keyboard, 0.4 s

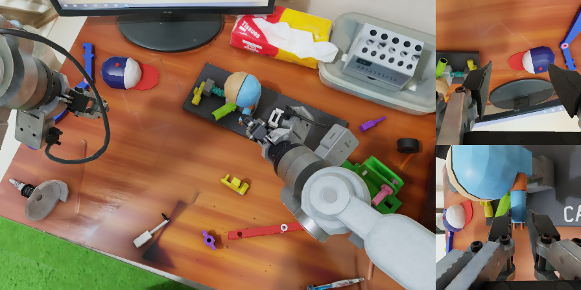R 56 767 303, -38 63 68, 64 71 -30, 13. L -213 634 279, 14 95 28, -91 1 42, 55. Camera 842, 0 95 31, 100 0 0

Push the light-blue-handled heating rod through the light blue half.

R> a1 s1 i2 j3 x13
